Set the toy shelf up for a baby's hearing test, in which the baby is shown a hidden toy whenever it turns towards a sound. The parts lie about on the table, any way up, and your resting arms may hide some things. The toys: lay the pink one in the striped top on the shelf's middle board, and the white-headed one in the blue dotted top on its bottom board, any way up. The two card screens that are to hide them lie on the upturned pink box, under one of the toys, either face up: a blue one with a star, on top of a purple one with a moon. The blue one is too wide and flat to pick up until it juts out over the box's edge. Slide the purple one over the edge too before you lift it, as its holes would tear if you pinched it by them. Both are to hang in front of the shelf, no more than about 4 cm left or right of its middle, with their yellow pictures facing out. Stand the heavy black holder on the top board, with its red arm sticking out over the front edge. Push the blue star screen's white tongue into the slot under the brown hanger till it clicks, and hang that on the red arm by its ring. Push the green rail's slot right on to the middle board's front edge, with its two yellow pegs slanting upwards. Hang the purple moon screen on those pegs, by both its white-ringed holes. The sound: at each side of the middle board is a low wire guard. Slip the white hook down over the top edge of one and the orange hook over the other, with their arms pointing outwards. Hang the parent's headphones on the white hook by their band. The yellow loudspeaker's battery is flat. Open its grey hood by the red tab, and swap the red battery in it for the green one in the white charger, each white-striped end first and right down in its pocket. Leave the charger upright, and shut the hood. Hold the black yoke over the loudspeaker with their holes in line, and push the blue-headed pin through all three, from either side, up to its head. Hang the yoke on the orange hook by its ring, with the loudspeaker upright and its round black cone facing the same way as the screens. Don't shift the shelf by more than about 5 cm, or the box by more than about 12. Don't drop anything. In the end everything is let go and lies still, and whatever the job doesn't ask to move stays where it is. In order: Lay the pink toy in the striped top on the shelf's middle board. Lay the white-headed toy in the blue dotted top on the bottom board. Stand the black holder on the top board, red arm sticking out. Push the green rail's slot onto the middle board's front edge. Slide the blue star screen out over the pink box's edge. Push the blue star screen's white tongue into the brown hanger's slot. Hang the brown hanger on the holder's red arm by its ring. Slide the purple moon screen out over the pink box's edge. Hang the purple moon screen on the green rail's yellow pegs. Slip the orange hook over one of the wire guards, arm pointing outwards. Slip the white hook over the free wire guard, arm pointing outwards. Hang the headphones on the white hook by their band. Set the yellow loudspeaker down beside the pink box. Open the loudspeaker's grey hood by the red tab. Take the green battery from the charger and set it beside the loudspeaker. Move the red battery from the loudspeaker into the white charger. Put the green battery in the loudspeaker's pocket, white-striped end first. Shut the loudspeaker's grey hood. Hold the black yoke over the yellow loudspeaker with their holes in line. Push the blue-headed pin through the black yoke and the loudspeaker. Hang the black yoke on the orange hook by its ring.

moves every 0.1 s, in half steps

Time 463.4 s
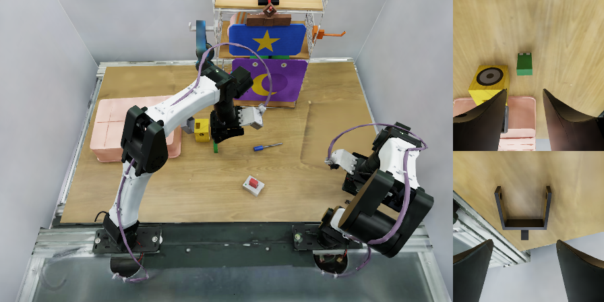C561 R605705322501600498543501590081 L494697370513599501502501400046

L496540502
L496550504
L498546508
L499540512506498498500
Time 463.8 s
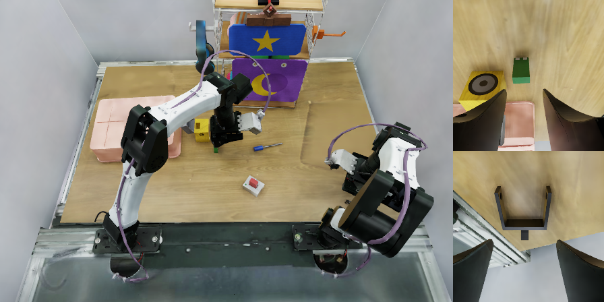C561 R605705322501600498543501590081 L493703369511599500502499400046

L499530512506498498500
L497526512506498498500
L497524512506498498500
L496526510
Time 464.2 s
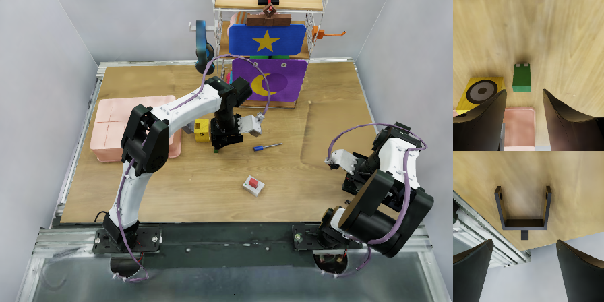C561 R605705322501600498543501590081 L493707369512599500502500400046

L494526508
L494524510
L492526510
L494520510
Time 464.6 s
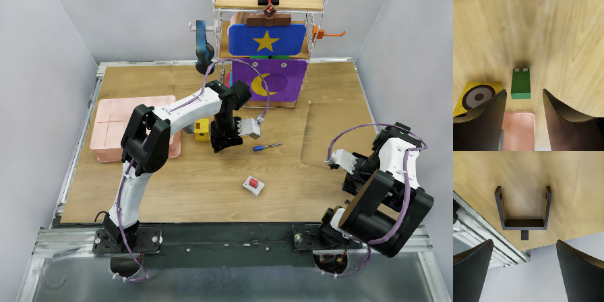C561 R605705322501600498543501590081 L493710369512599500502500400046

L494514510
L494508510
L494506510
L492506508
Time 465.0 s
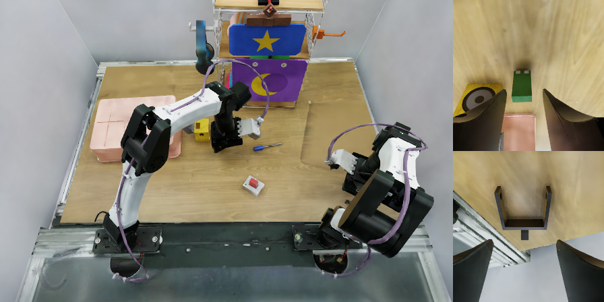C561 R605705322501600498543501590081 L493711369512599501502500400046

L492506508
L494504508
L496498508
L500496506
